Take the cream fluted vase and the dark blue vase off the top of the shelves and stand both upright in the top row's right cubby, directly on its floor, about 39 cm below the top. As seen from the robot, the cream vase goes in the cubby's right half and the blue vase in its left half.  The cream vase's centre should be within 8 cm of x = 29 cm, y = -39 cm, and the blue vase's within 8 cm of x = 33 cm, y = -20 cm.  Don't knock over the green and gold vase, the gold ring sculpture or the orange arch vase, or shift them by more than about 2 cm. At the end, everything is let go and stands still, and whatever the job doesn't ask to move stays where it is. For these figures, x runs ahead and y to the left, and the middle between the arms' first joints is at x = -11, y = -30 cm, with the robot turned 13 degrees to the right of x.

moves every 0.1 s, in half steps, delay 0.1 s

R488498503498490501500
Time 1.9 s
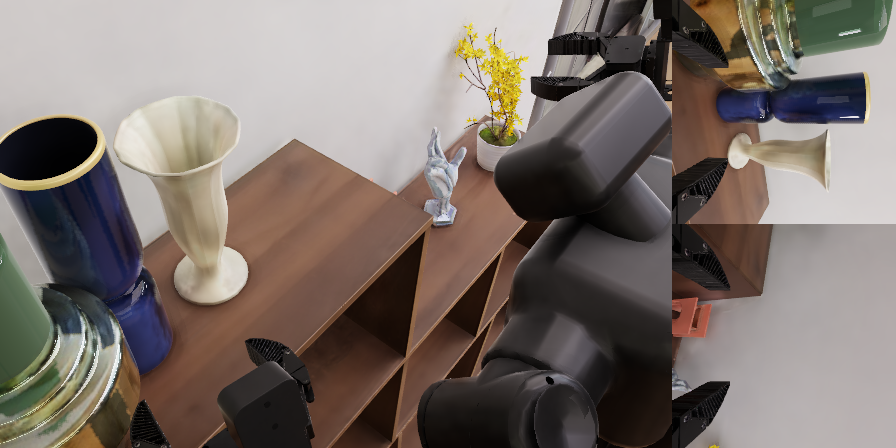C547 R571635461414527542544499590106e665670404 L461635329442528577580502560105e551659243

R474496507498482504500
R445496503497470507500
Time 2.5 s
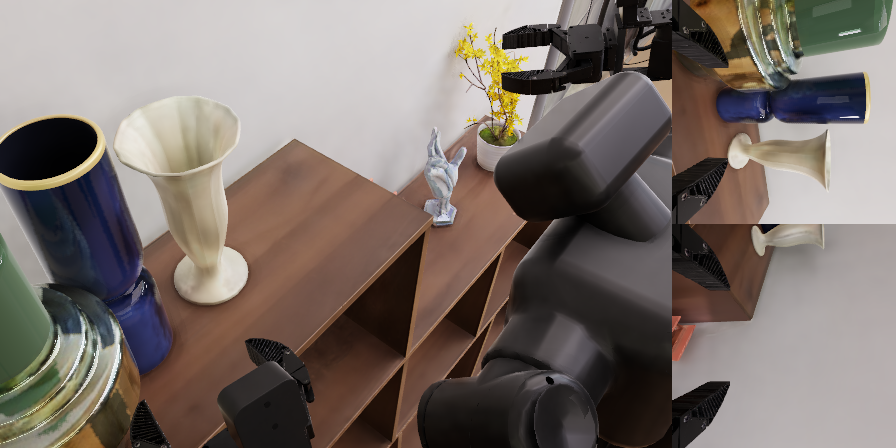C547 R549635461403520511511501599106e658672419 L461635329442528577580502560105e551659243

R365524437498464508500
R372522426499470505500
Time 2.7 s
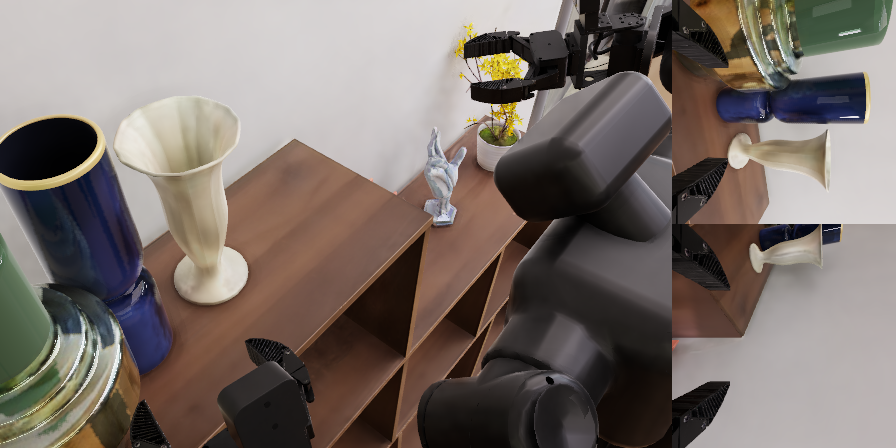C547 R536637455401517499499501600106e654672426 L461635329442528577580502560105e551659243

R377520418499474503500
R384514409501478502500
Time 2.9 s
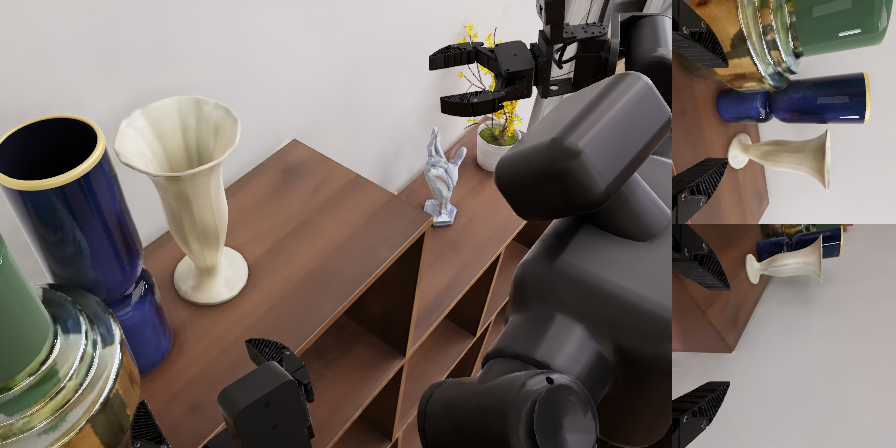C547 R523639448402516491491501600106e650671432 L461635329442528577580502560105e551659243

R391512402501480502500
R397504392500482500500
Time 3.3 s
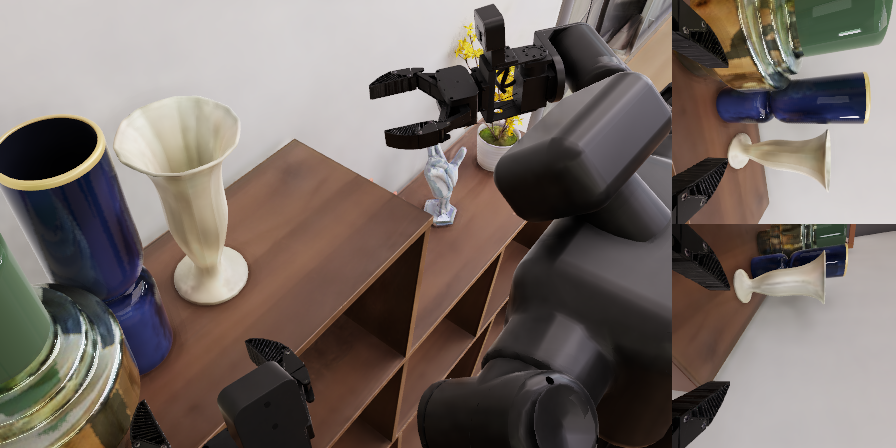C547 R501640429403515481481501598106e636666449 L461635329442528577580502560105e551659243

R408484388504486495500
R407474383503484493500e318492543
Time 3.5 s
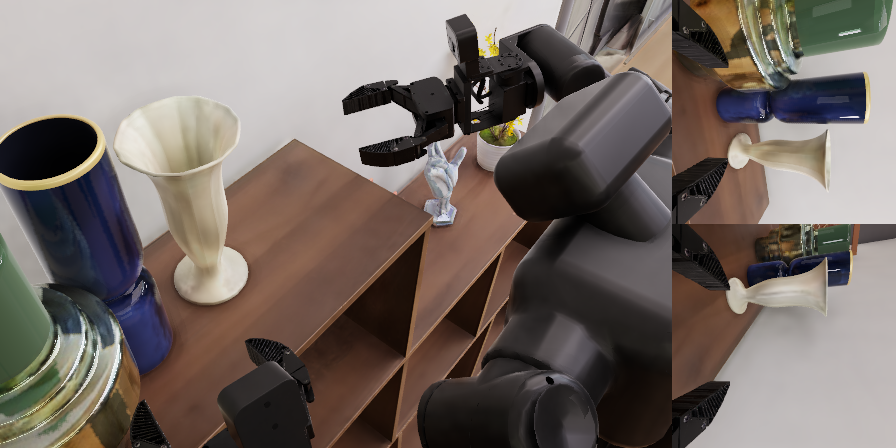C547 R494640422404517479479501598106e625665454 L461635329442528577580502560105e551659243

R409468382503484493500
R416468394506486494500
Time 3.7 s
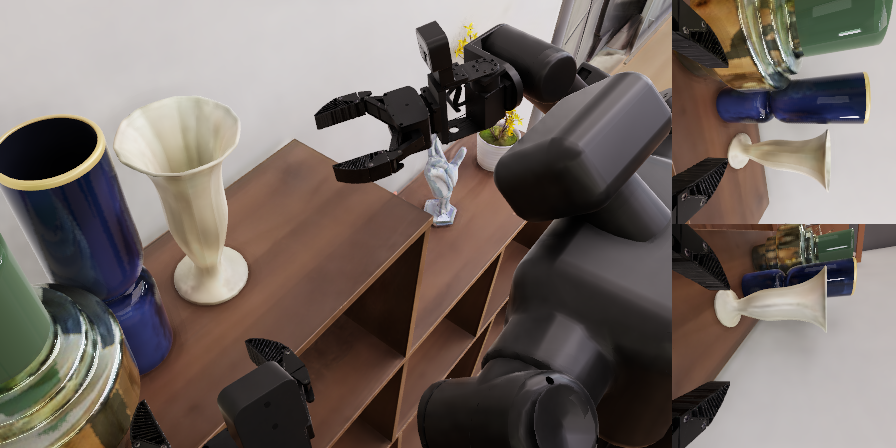C547 R485638411405520475475501597106e608664457 L461635329442528577580502560105e551659243

R427472399505486492500
R441476423503490493500
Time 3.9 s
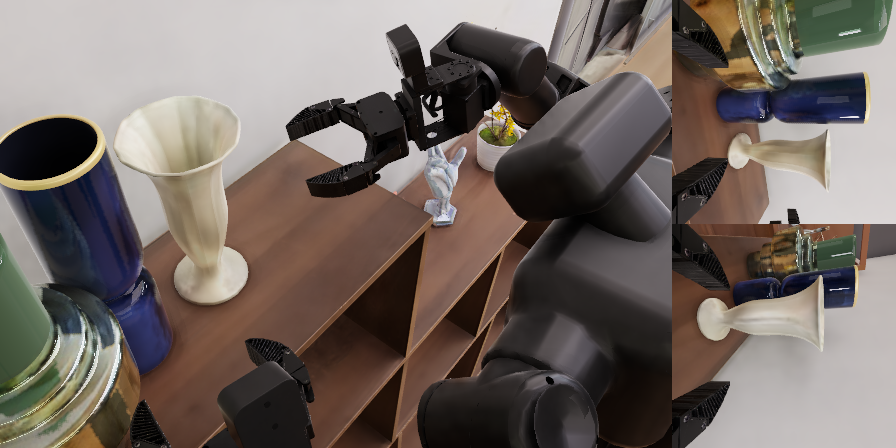C547 R475634398408524470470500595106e588661457 L461635329442528577580502560105e551659243

R454482439502494496500e409482474
R476492468e451496481
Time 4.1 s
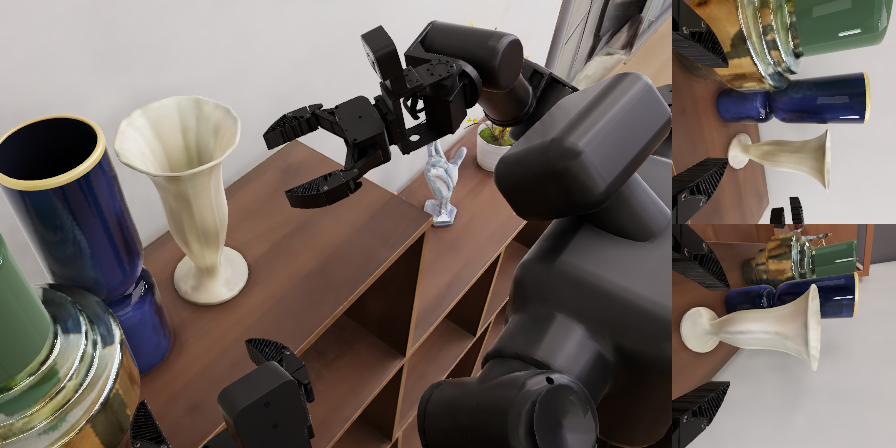C547 R470633393408526469468500595106e579659455 L461635329442528577580502560105e551659243

R494496483
hold
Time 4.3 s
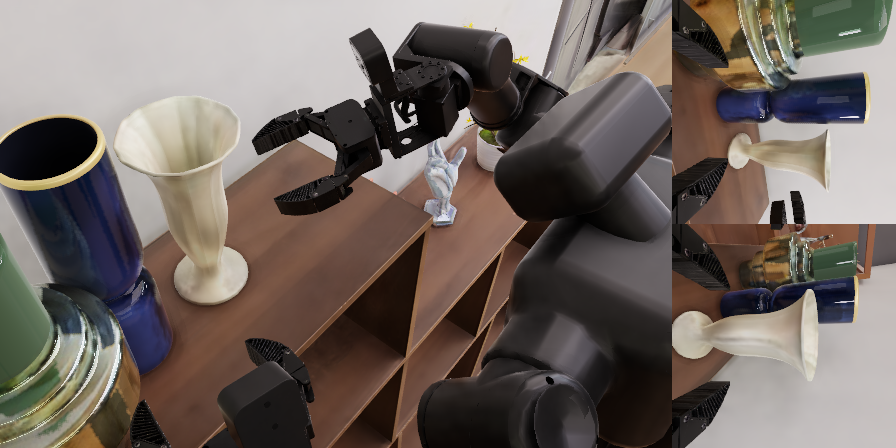C547 R469632391409526469467500595106e576659454 L461635329442528577580502560105e551659243

hold
hold
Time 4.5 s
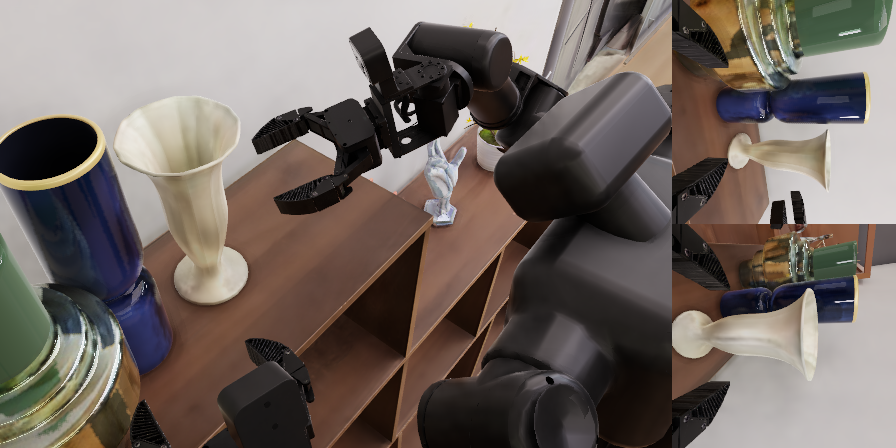C547 R469632391409526468467500594106e575659454 L461635329442528577580502560105e551659243

hold
R482506490
R463512482
R440520471
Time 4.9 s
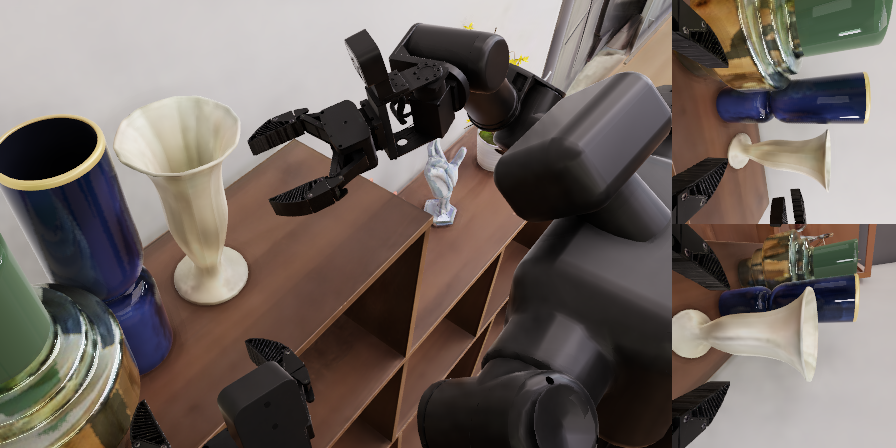C547 R466633389409526469467499595106e573659452 L461635329442528577580502560105e551659243

R426522468
R430524466
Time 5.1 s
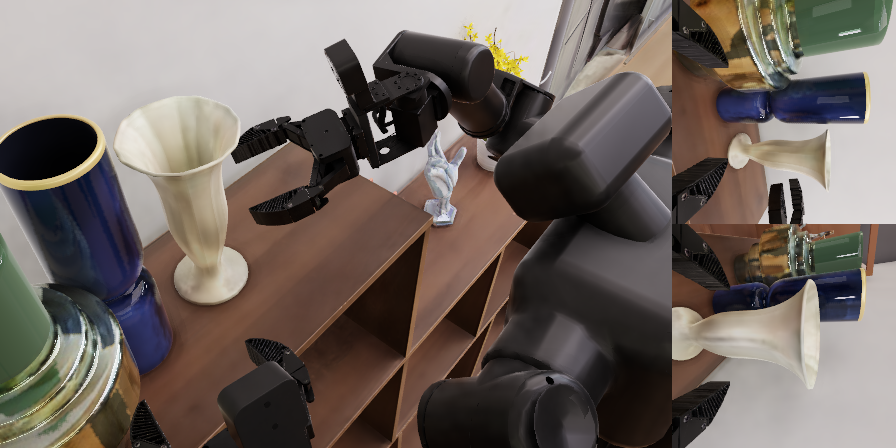C547 R458635387408525469468499595106e568660449 L461635329442528577580502560105e551659243

R437520473
R451516481499498498460
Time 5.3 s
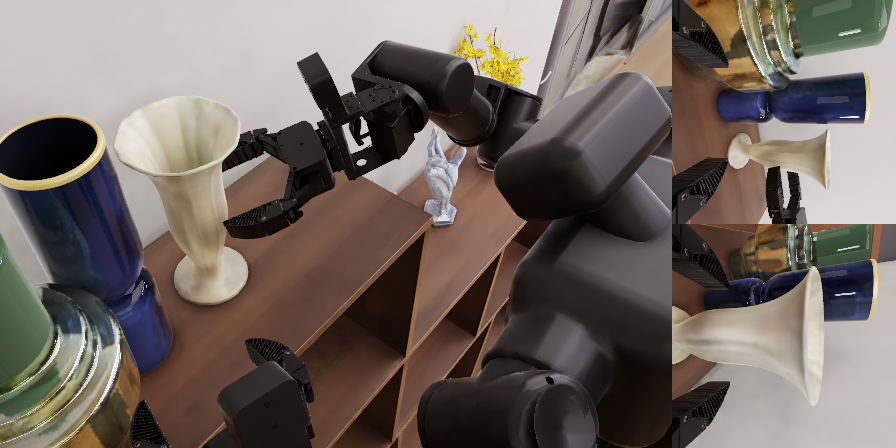C547 R451637384409526468467500594106e564659447 L461635329442528577580502560105e551659243

R461512486500500500460e484480500
R479506492500500500460e493482507
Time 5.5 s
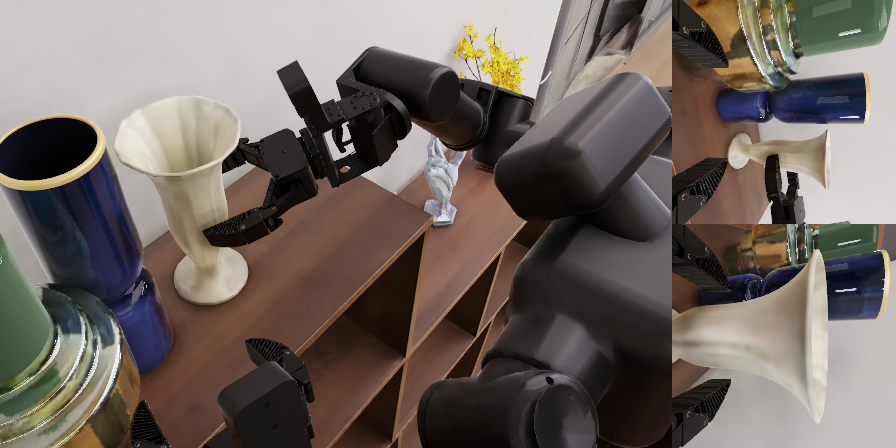C547 R447638382409525468467501594086e562658446 L461635329442528577580502560105e551659243

R493506500502500499460
R499504503502500499460
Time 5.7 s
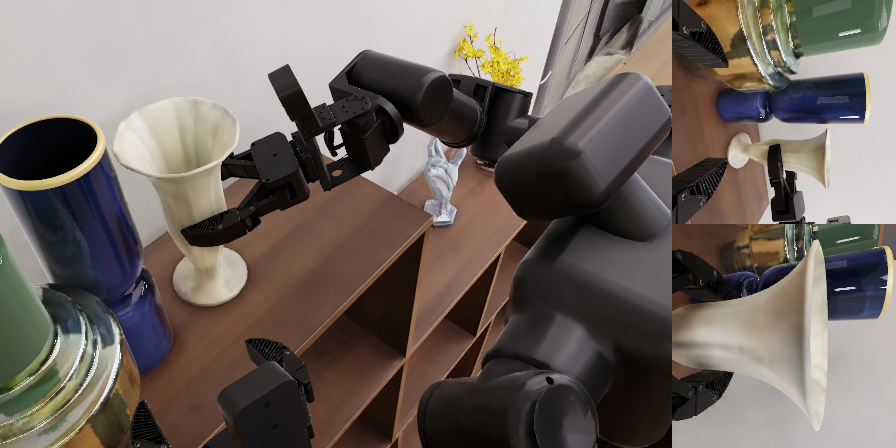C547 R447638382409525468467500594075e562657446 L461635329442528577580502560105e551659243

R499504503500500500460
R499504503500500500460
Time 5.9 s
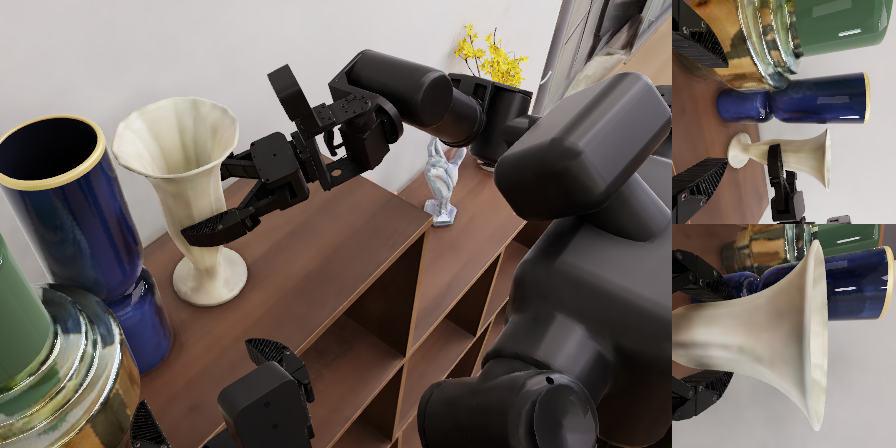C547 R447638382409525468467500594075e562657446 L461635329442528577580502560105e551659243

R499504503
R502496503
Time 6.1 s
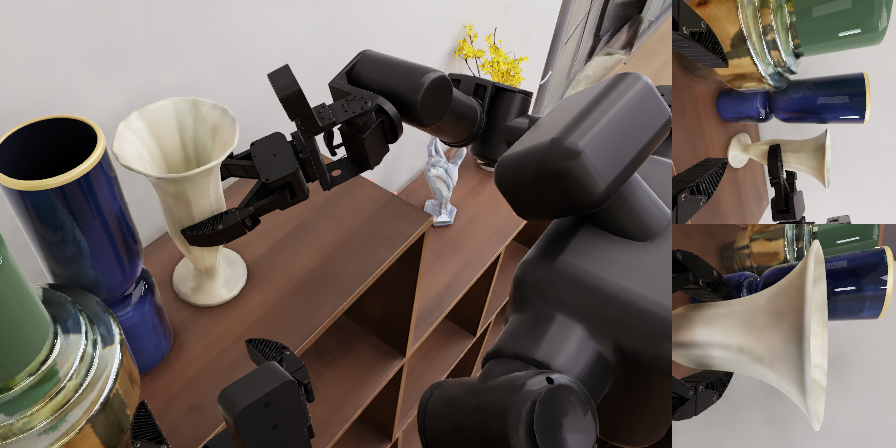C547 R447638382409525468466500594075e562657446 L461635329442528577580502560105e551659243

R503488505
R506472510
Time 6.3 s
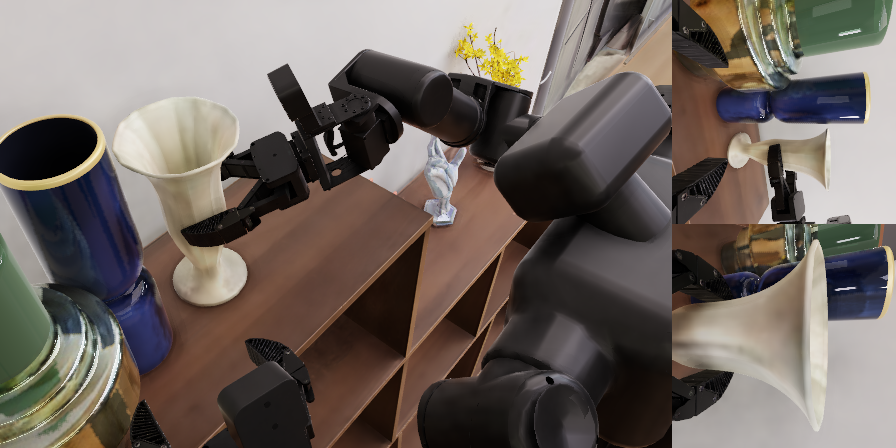C547 R447638382409526468467500594075e562657446 L461635329442528577580502560105e551659243

R509458515e501464521
R503460512e502470518
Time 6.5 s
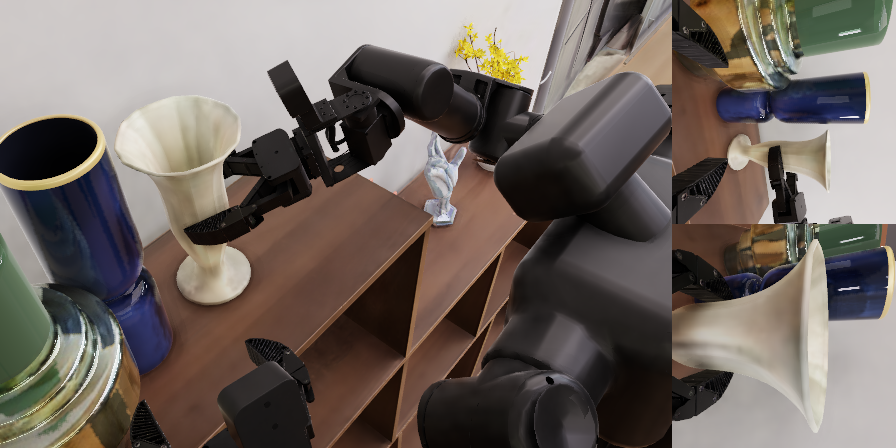C547 R448636383410528467466501594075e562654448 L461635329442528577580502560105e551659243

R498472508
R499486498
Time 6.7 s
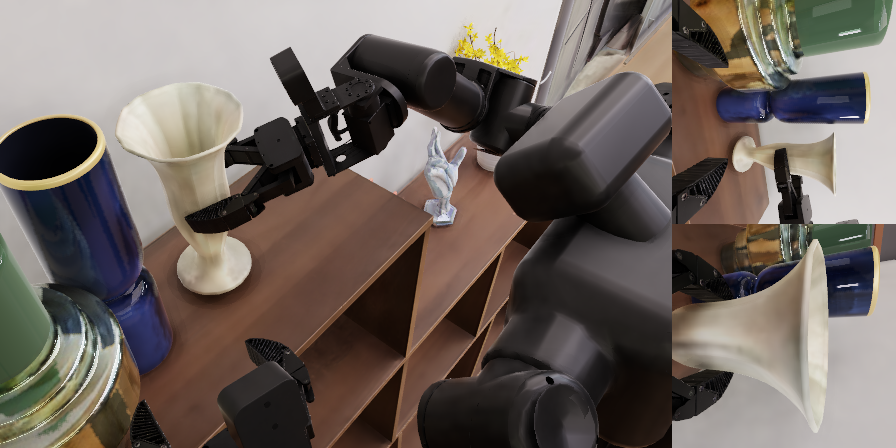C547 R448635384409527468467500594075e562652449 L461635329442528577580502560105e551659243

R500484500
R500484500
R500484500
R499484498
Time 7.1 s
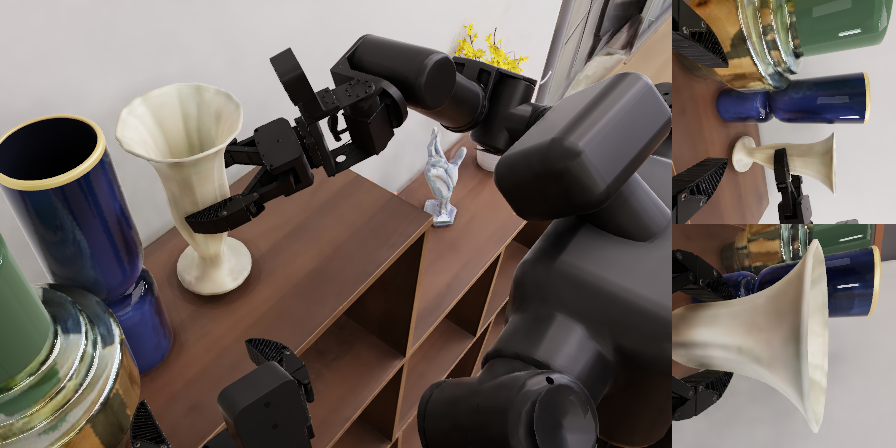C547 R448634384409527468467500594075e562652449 L461635329442528577580502560105e551659243

R500490500
R500494500
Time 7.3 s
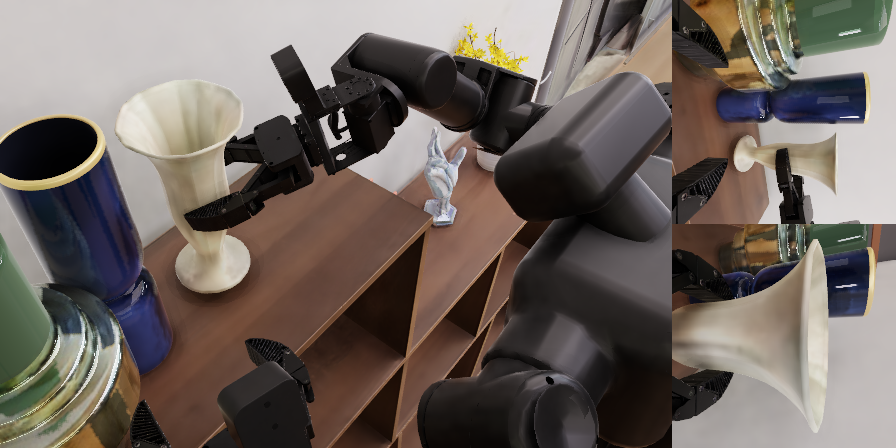C547 R448633384409526468467500594075e562652449 L461635329442528577580502560105e551659243

hold
hold
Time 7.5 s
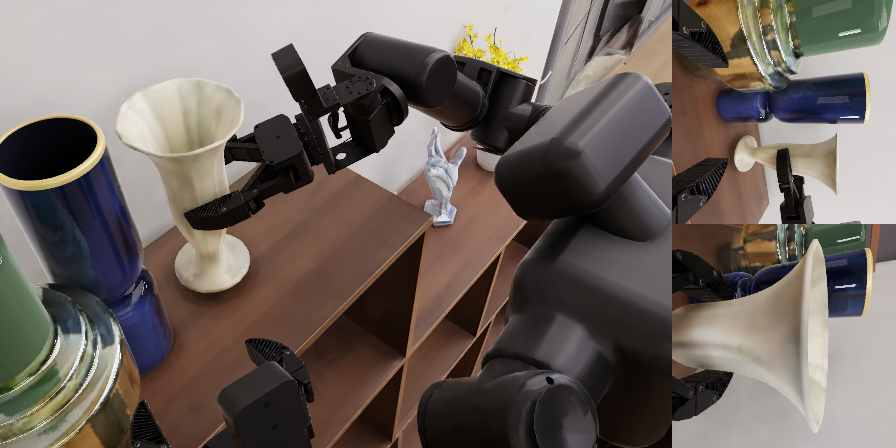C547 R448633384409526468467500594075e562652449 L461635329442528577580502560105e551659243

hold
R517498485500494500490
R533496473500488500490
R550496460502482499490
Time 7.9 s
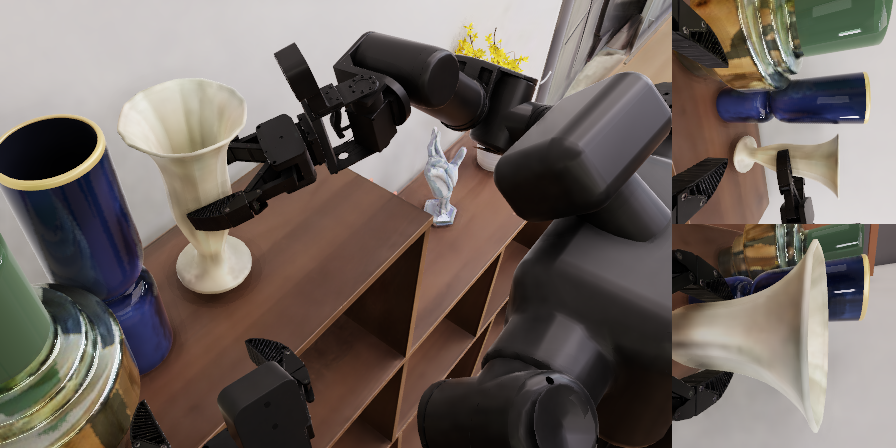C547 R450632382410525465464500593075e563652450 L461635329442528577580502560105e551659243

R557498456502478499490
R569494437500472500490
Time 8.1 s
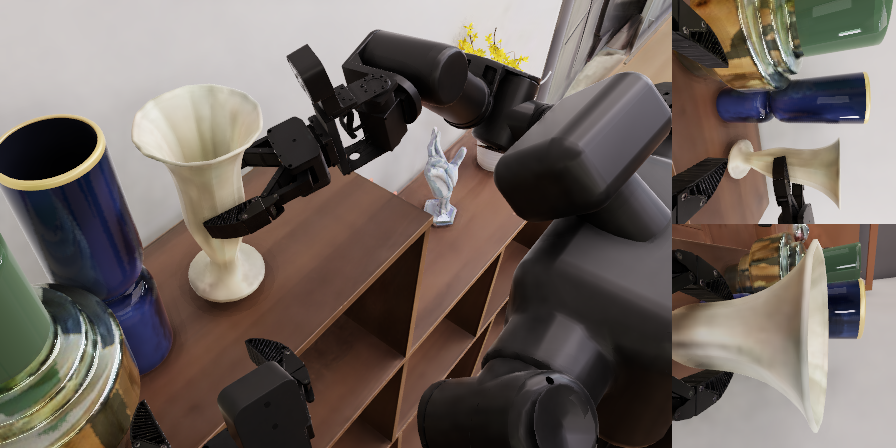C547 R457631376414526456455500589075e564652451 L461635329442528577580502560105e551659243

R576492428500470500490
R583494414502466499490
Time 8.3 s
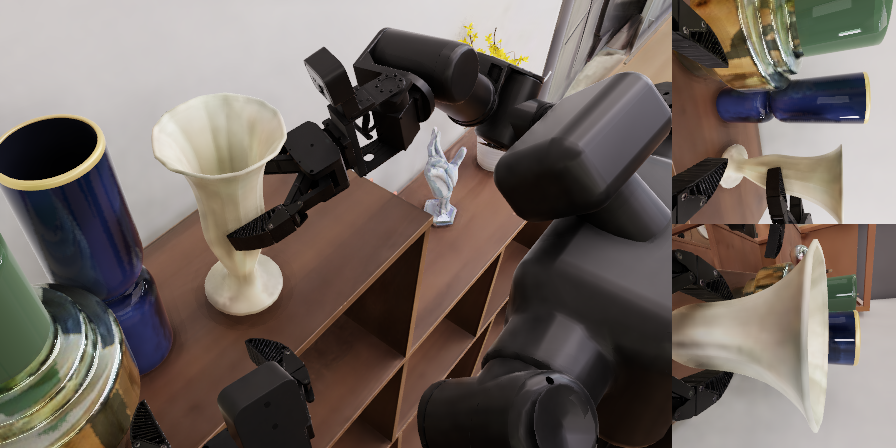C547 R465630368419526447445500584075e565652452 L461635329442528577580502560105e551659243

R585496408502464499490
R584498407500464500490
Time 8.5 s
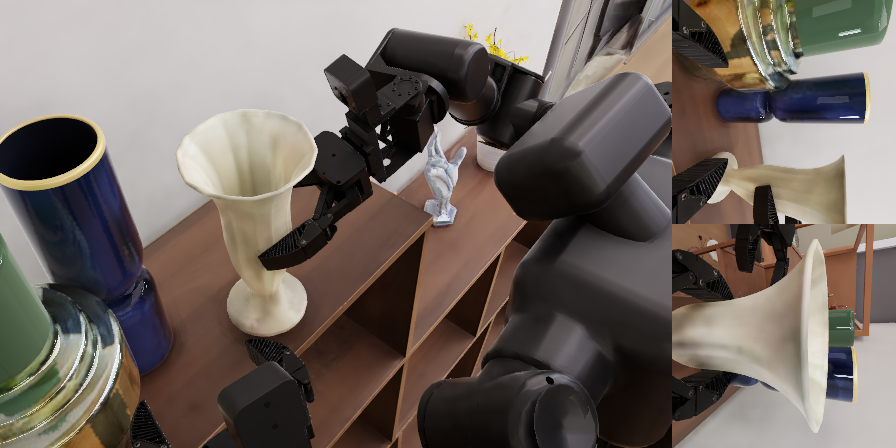C547 R474630359427526437435500576075e565652451 L461635329442528577580502560105e551659243

R584502407500464500490
R575514419500468500490
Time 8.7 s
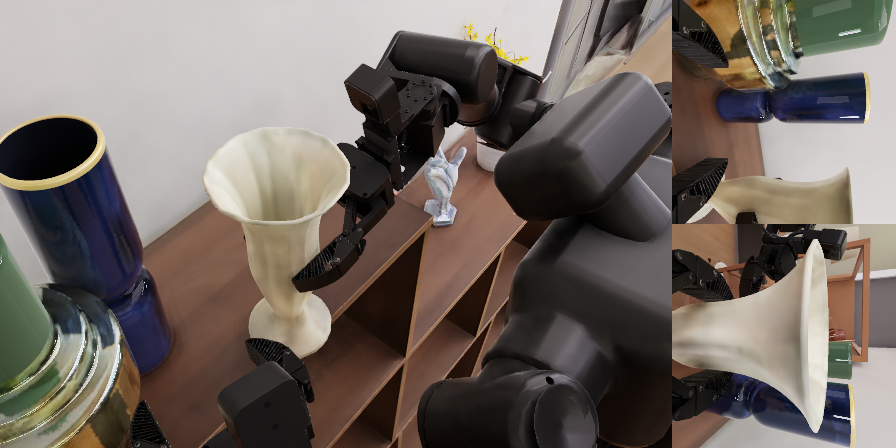C547 R480629352433526430428500569075e564652451 L461635329442528577580502560105e551659243

R568522431502470499490
R553530453501476497490
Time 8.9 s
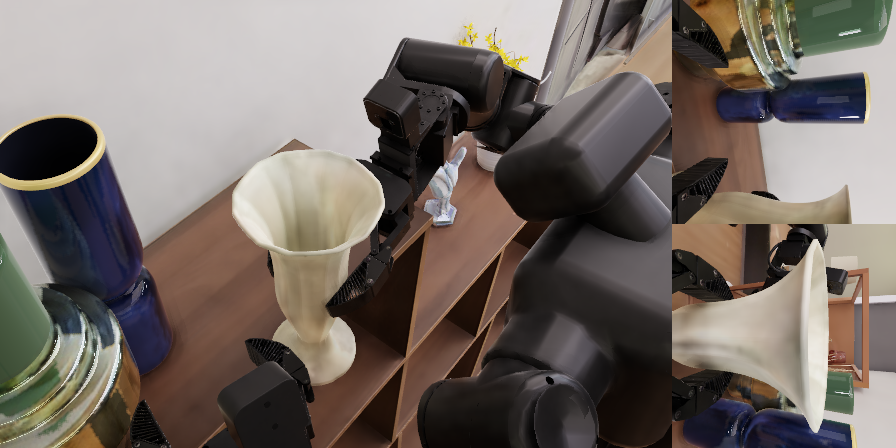C547 R489631342443526422419499559075e563653450 L461635329442528577580502560105e551659243

R546534465499482498490
R535542484499488498490e528518511
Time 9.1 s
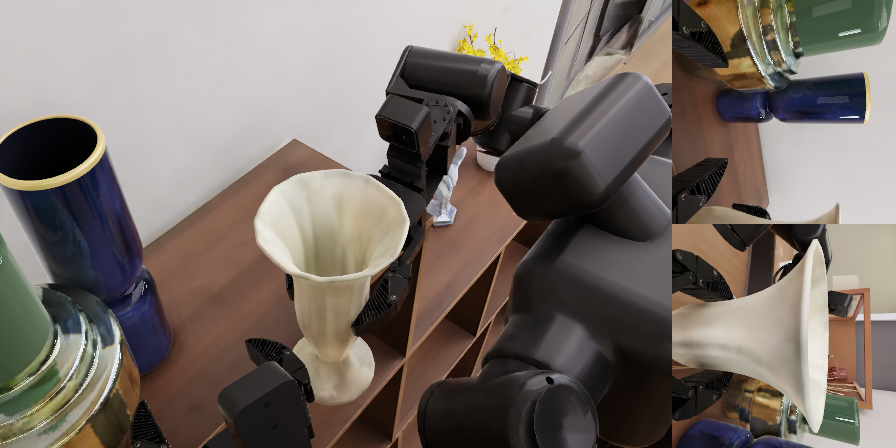C547 R494633338449526418415499553075e564655450 L461635329442528577580502560105e551659243

R529548494501490497490e534518514
R521562511
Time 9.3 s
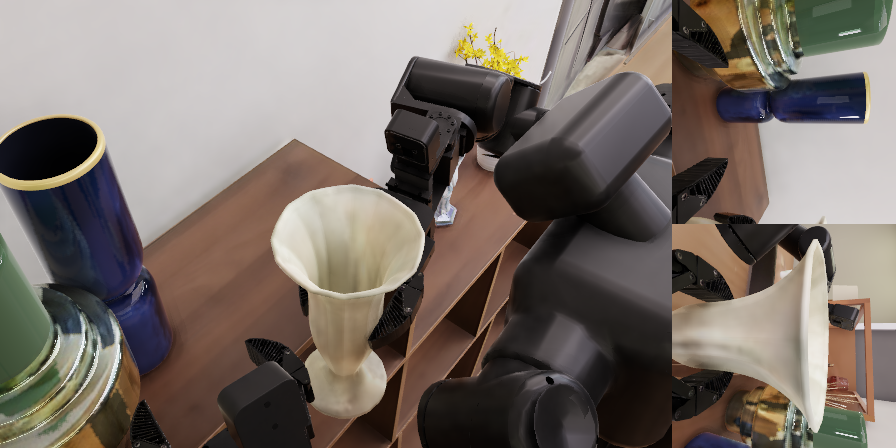C547 R496636338451525416413499550075e567656450 L461635329442528577580502560105e551659243

R521570515499496498490
R521580520
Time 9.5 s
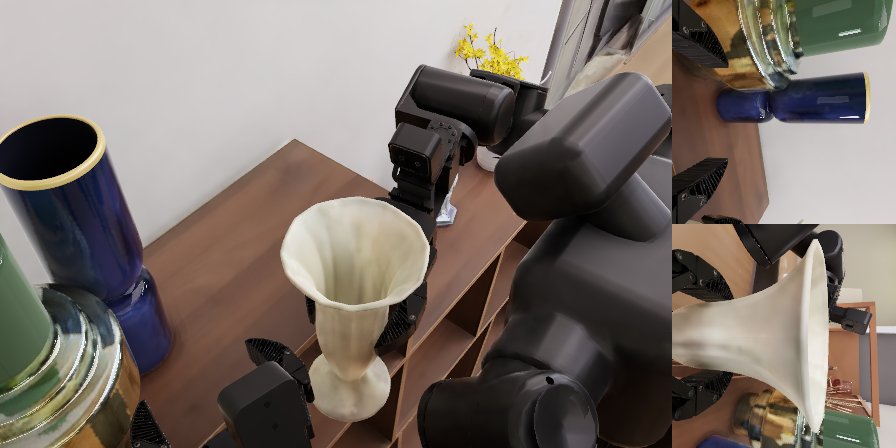C547 R498644340453525416412498548075e573660452 L461635329442528577580502560105e551659243

R522586521500502496490
R526588519500506496490
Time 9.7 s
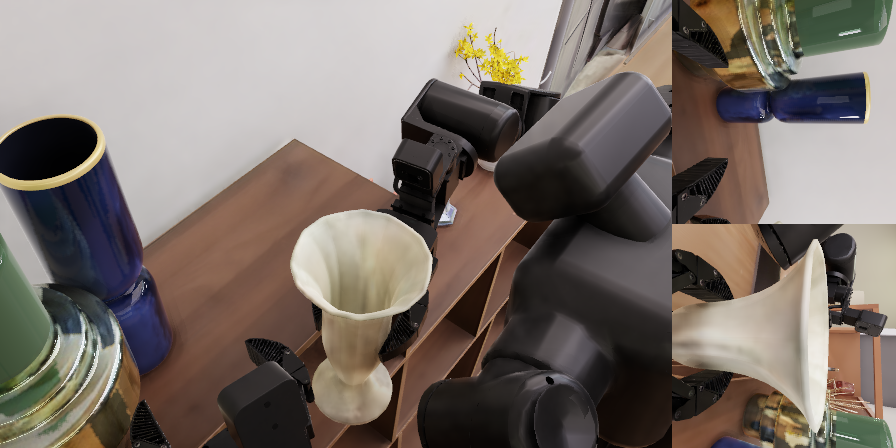C547 R500652342452526416413498549075e581664453 L461635329442528577580502560105e551659243

R531588516500508496490e589548492
R536586509498512497490e590546487
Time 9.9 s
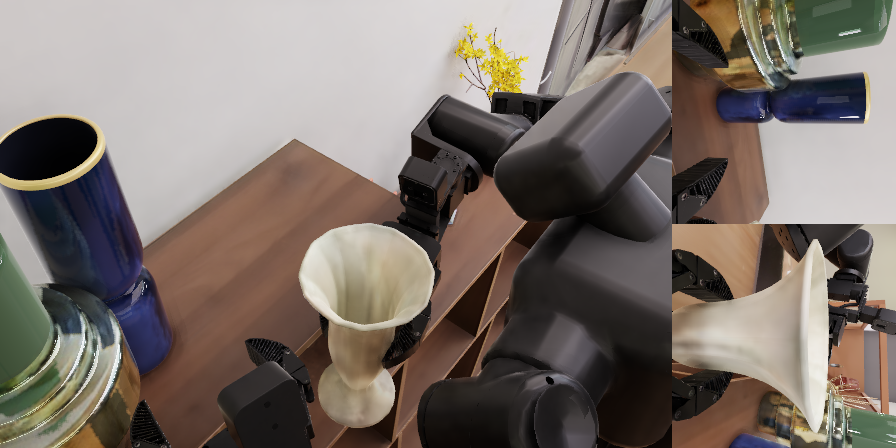C547 R502660345449526418415498552075e590669453 L461635329442528577580502560105e551659243

R540580504497514495490
R539568499497512495490
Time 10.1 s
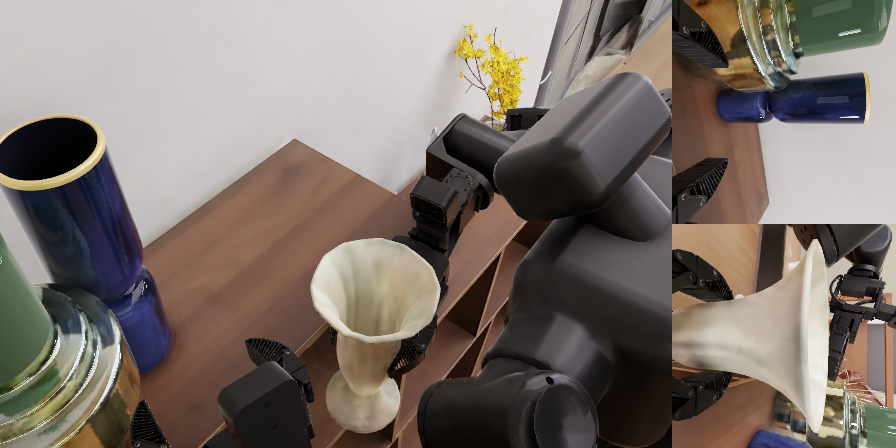C547 R505667346444526421418498557075e598672452 L461635329442528577580502560105e551659243

R532558499498510497490
R526552500498510497490
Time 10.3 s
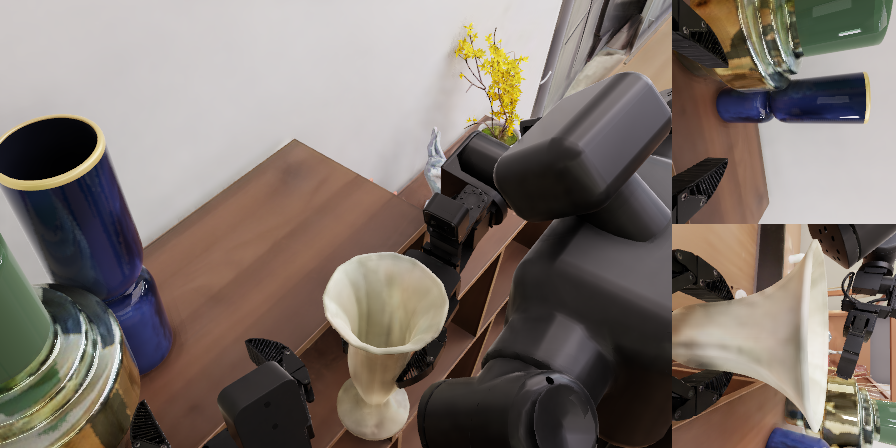C547 R507672347442526423420498560075e604673451 L461635329442528577580502560105e551659243

R523552503498510497490
R518554506498510497490
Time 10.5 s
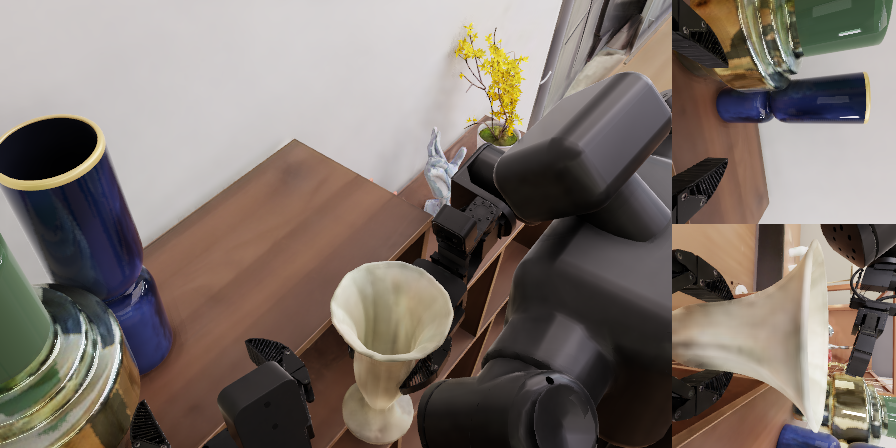C547 R508678348438526426423498564075e611674450 L461635329442528577580502560105e551659243

R514556508498510497490
R508560509500510496490
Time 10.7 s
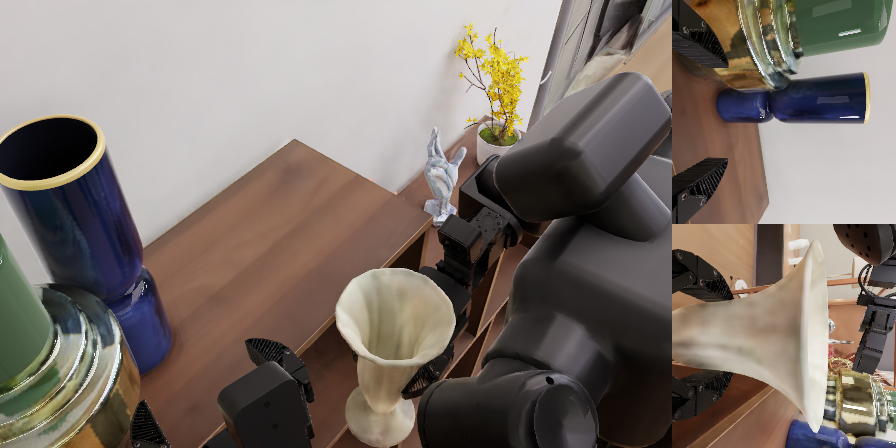C547 R509682349435525428426498567075e615674450 L461635329442528577580502560105e551659243

R507562507500512496490
R510562505498512497490e544512476
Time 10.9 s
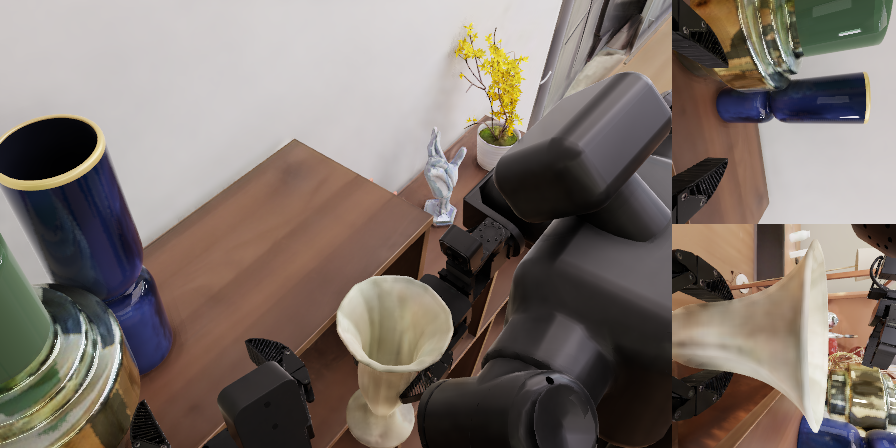C547 R509687350433526431428498569075e618675449 L461635329442528577580502560105e551659243

R514562503497512495490e544512473
R518562503497512495490
